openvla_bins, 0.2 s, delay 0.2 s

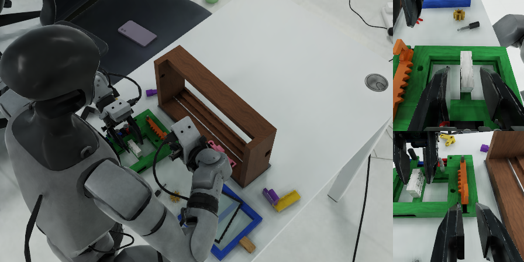R -52 26 1165, -53 -29 80, 79 -52 34, 16. L -153 34 1185, 54 84 5, -78 53 -35, 33. Camera 1054, 0 -55 -84

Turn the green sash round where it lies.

128 128 128 128 128 128 51 128 128 128 127 128 129 0
